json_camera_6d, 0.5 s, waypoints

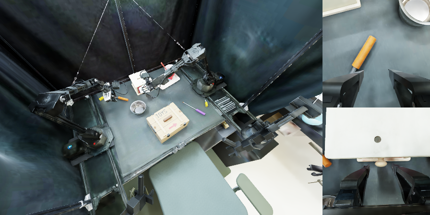R -130 -142 1018, -37 4 93, 86 -36 36, 49. L -353 -71 941, 34 40 85, 25 84 -49, 42. Camera 837, 0 -52 -85
{"right": {"position": [-0.130, -0.142, 1.018], "rotation": [-0.349, -0.932, -0.096, 0.860, -0.360, 0.362], "gripper": 0.049}, "left": {"position": [-0.353, -0.071, 0.941], "rotation": [0.907, -0.379, -0.186, 0.249, 0.835, -0.491], "gripper": 0.042}}

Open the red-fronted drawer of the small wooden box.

{"right": {"position": [-0.137, -0.166, 1.006], "rotation": [-0.304, -0.946, -0.110, 0.867, -0.323, 0.379], "gripper": 0.048}, "left": {"position": [-0.357, -0.107, 0.952], "rotation": [0.935, -0.127, -0.330, -0.065, 0.855, -0.514], "gripper": 0.042}}
